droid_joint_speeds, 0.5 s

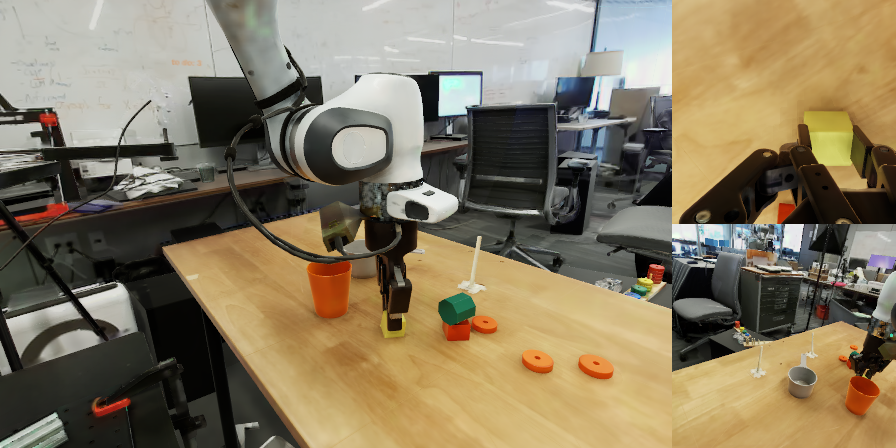R joints 20 26 -14 -131 14 156 23, 524 39 27, 0 0 -100, 48 88 0, 34. Camera 198 -342 337, 50 81 -30, 84 -54 -5

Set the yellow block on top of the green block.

[-0.01, -0.33, -0.12, 0.06, -0.21, -0.39, -0.18, 1.00]
